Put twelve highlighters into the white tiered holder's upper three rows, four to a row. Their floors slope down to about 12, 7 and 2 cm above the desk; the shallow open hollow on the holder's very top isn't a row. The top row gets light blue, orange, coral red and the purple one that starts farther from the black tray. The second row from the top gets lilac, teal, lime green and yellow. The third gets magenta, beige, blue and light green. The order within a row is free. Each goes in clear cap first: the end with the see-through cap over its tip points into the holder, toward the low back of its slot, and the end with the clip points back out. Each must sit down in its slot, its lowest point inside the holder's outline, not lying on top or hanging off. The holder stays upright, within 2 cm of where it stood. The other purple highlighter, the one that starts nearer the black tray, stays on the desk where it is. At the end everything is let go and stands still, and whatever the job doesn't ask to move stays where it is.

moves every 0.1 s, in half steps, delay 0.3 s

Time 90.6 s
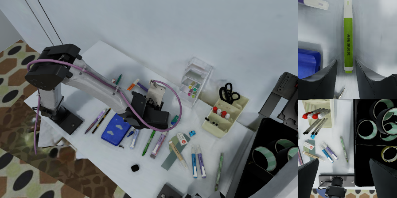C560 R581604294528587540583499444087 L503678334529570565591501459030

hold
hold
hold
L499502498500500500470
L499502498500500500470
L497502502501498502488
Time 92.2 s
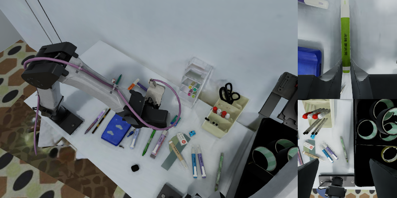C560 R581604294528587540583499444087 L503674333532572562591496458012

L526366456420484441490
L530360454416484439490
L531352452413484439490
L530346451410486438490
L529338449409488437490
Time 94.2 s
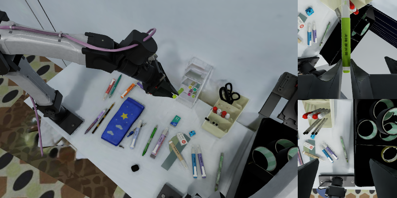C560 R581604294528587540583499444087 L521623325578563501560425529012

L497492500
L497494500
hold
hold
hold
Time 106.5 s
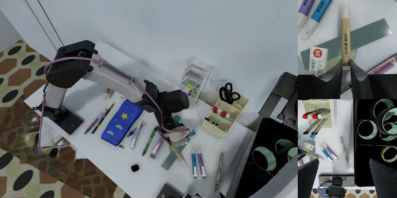C560 R581604294528587540583499444087 L523676297538565434413500451012

L488460502498500491490
L483434511495490494490
L476410521489480496490
L480402529478456507490
L479414535466436522490
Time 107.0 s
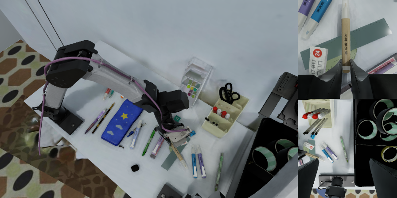C560 R581604294528587540583499444087 L523676297538564434413500450012

L476434537456422535490
L472446535451416541490
L474442531447414542490
L476436531444412539490
L479430535442410533490
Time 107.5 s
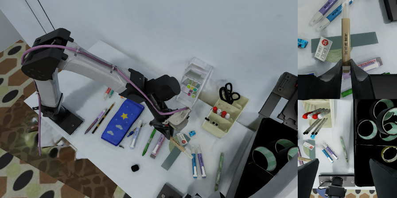C560 R581604294528587540583499444087 L520661301553557438432485428012

L479430537442410530490
L483434539440408527490
L485436542440406524490
L488440543440406524490
L489444541441406522490
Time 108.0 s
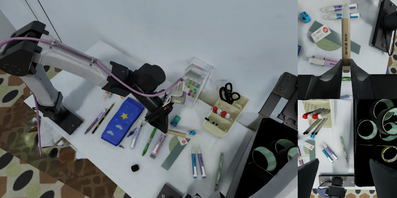C560 R581604294528587540583499444087 L516650304571552452481449416013

L491448540439406520490
L488456540438406521490
L491458540435406518490
L496456544436406512490
L500456548435404508490
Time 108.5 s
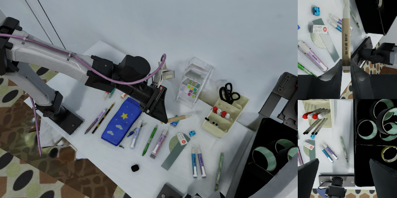C560 R581604294528587540583499444087 L515639310583551477531424443013

L502452554434402504490
L522460564446418499490
L540464570459432494490
L543478561475456494490
L535502554487472500490
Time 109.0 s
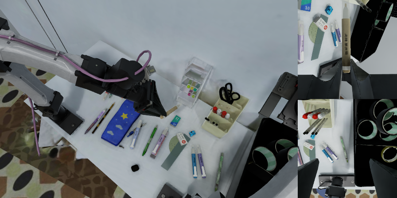C560 R581604294528587540583499444087 L513636315580560502560420500013

L519504541496484501490
L511492527499490498490
L505482519501494494490
L504484518501494494490
L502486516502494496490
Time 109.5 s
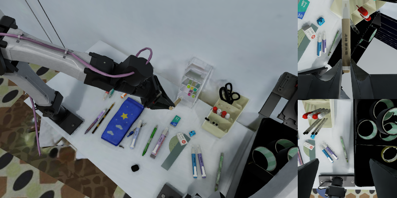C560 R581604294528587540583499444087 L519636321578561510558422524013

L502486516500494497490
L503486513502496496490
L502488512
L501490507
L500490503
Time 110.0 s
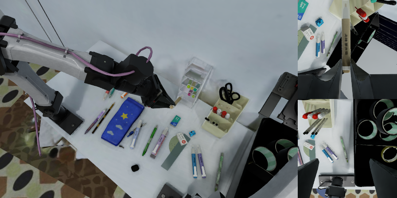C560 R581604294528587540583499444087 L520635322579561511557422525013

L500490503
L500490500
L500492500
L500492500
L499494498
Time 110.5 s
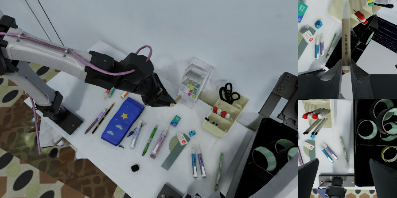C560 R581604294528587540583499444087 L520635324579561512557422525013

hold
hold
hold
hold
L506508511501498502490
L512514521500496503490
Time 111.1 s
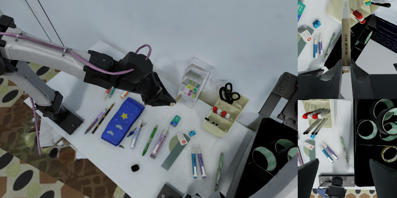C560 R581604294528587540583499444087 L520634324579560512556421525013

L522524534502492503490
L529538540501492504490
L532554541503494508490
L531560542502496509490
L532562541502500509490
L531562536502504509490
L524556524502508509490
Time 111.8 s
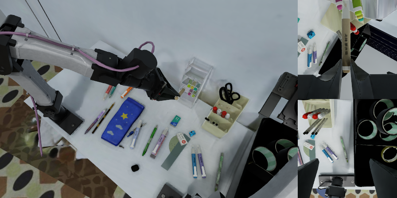C560 R581604294528587540583499444087 L525636331580558518552420528012

L521550514501512507490
L520544509499512506490
L520542509498512504490
L518540506498512504490
L514538502498512504490
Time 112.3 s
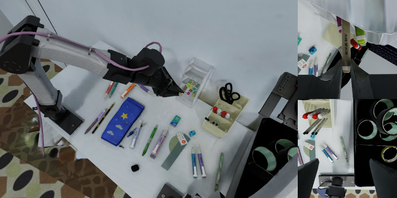C560 R581604294528587540583499444087 L530643339578559519553420528012

L510532500498510504490
L509532498498508507490
L508534501498508507490
L510538503498508504490
L507538502498508504490
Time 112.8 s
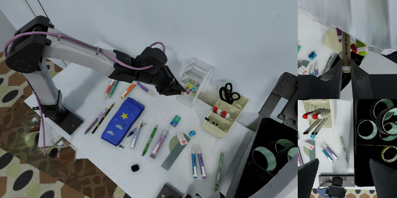C560 R581604294528587540583499444087 L532646342580558517553420527012

L503536498498506507490
L501534494499506508490
L501532494499506508490
L501532494499506508490
L501530494498506507490
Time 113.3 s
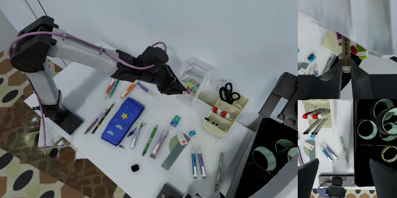C560 R581604294528587540583499444087 L534647343580558515553419526012

L498526494498504507490
L498516497
L498510497
L499506498
L499504498
hold
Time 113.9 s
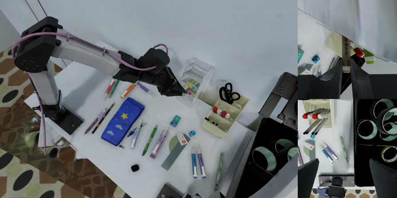C560 R581604294528587540583499444087 L534650343579560514555421526013

hold
R483514495498496501460 L499502498500500500514
R467528490495492504460 L499502498500500500510
R442564482495482507461 L487490477500502500508
R427586479495474507482 L474478457502506499500
R420610474495468507490 L453452460506506498500
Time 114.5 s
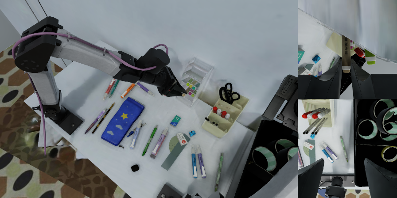C560 R580605294527588539583499444059 L534650343579560513556421525018

R421620478497464505500 L436422464512508498500
R420630476497464502500 L410412515527512509500
R417632476498462501500 L389420560540518522500
R415630473501460502500 L376428588547522527500
R413630474501460502500 L379416598549528523500
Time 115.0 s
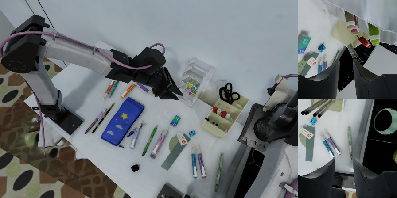C560 R566626289519590540591500458031 L526646337576564510561424522022

R417626476502460503500 L381406592546530520500
R421622478504460502500 L381404589545532518500
R438602483504468502500 L381404589544532516500
R450586486502472503500 L379408588544530516500
R469562494502482503500 L379408588545530518500
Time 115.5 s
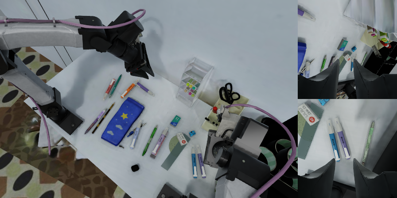C560 R550653284509589545598499482031 L498635355558579519581441499022

R477548493501486504500 L377410587546530520500
R485526497500490503500 L377412590549532523500
R488514497500492503500 L373416591550534527500
R492508499501494502500 L367422587547538534500
R492508499 L366434586545542541500
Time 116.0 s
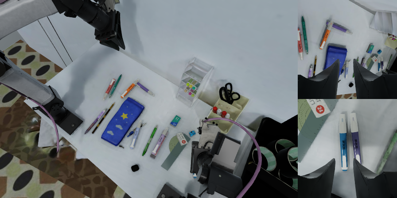C560 R543667282503587549600500494031 L471619375546584529588458479022

R492508499 L378450566538544544500
R492508499 L388460545532544544500
R494506499 L418468522524538534500
R497504500 L441474509519530524500
L467486503511520514500
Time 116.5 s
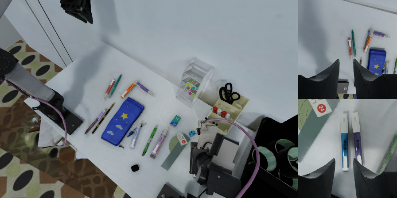C560 R543668282502587549600500495031 L444605391533585541589486457022

L484492502507512509500
L494494499505506503500
L497496500
L496496498
L498496497
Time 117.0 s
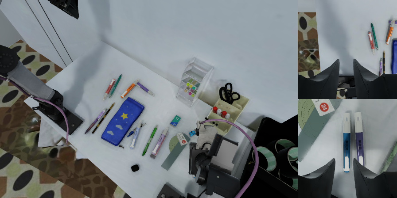C560 R542669282501587549600501497031 L434602393529586542582500443022

L498496497
L498496497
L498496497
L499496498
hold
hold
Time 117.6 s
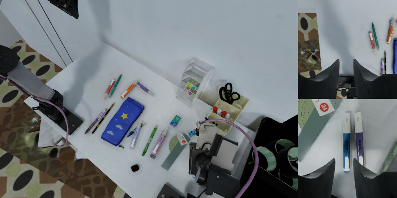C560 R542669282501587550600501497031 L434601393529586543582501442022

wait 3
R502514496497502500494
R503526490496504501494
R503526488494504502500
R504526492494504502500
R506524498
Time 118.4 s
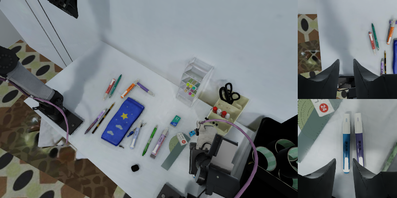C560 R542670282501587550600501497027 L434601393529585543582501442022

R505526496496504501500
R503522495497502500500
R502520499
R503518500500500497500
R502518499
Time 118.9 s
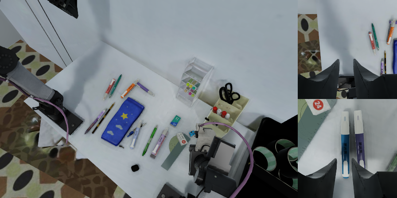C560 R543675282501587549600501496025 L434601393529585543582501442022

R501520494
R502514496
R502508496
R502504496
R502504496
